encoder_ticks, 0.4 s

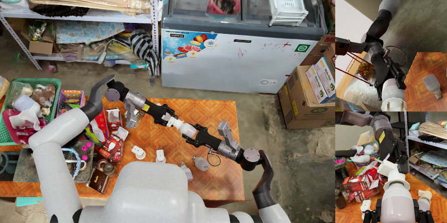R joints -19 41 1 -116 40 13 43, 371 -108 232, 47 87 -14, 86 -49 -15, 49. L joints -75 30 91 -67 -32 -54 -53, 412 -39 248, -31 -88 -35, -47 47 -75, 34. Camera -26 -31 1240, 43 1 -90, 3 -100 0
1837,2515,2057,731,2501,2197,2535,49,1197,2390,3084,1287,1679,1439,1448,34

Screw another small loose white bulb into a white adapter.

1899,2517,2042,792,2639,2339,2588,44,1197,2390,3084,1287,1679,1439,1449,0
